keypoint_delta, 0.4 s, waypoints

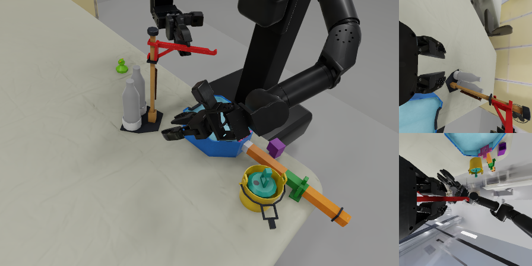R 25 502 859, 37 -2 -93, -5 -100 0, 16. L -10 674 659, -72 57 39, 47 0 88, 42. Camera 865, 9 72 69, 99 -13 0

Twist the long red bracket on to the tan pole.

R501503500498484500500516500 L500500500502500504498500496
